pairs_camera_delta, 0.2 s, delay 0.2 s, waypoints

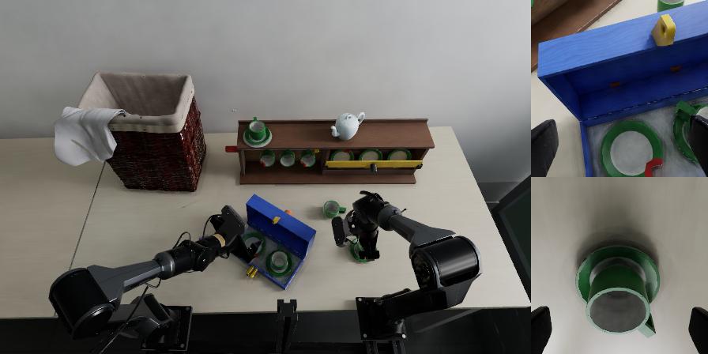R 300 194 966, 20 53 82, 1 -84 54, 97. L -52 157 921, 54 -13 83, 68 64 -34, 93. Camera 998, -3 -55 -83

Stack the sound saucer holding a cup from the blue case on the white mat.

R: position x=+0 y=+0 z=+1 rotation rx=-0.3 ry=-0.5 rz=-0.4 grip=+1 | L: position x=+42 y=+98 z=+12 rotation rx=-2.7 ry=+5.9 rz=+5.1 grip=-1
